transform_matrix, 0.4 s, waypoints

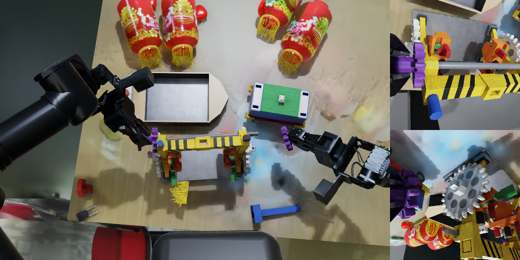R 385 -249 146, 47 69 -55, 36 41 83, 22. L 378 153 175, -46 -51 -72, -82 -6 56, 23. Camera 155 20 1162, 24 0 -97, 0 -100 0
right matrix: -0.802 0.364 0.475 0.385 0.595 0.414 0.689 -0.249 0.054 0.835 -0.548 0.146; gripper: 0.022
left matrix: 0.335 -0.824 -0.458 0.378 -0.855 -0.062 -0.515 0.153 0.396 0.564 -0.725 0.175; gripper: 0.023

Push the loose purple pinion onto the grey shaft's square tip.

right matrix: -0.733 0.479 0.484 0.387 0.642 0.249 0.725 -0.229 0.226 0.842 -0.490 0.154; gripper: 0.000
left matrix: 0.335 -0.823 -0.458 0.378 -0.855 -0.062 -0.515 0.154 0.396 0.564 -0.725 0.175; gripper: 0.000
